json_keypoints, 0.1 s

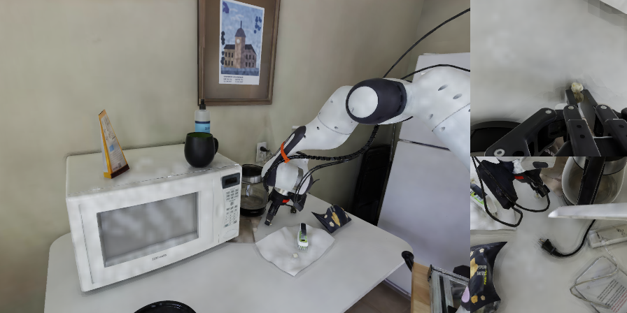R 249 637 15, -7 27 -96, -97 -24 0, 13. Camera -598 211 599, 77 56 -30, 60 -80 4
{"arm": {"points": [257.7, 604.5, 129.8, 265.2, 641.4, 14.6, 232.8, 633.3, 14.7]}}

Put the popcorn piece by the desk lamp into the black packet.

{"arm": {"points": [292.3, 582.5, 167.4, 279.9, 614.3, 51.9, 260.3, 612.2, 55.2]}}
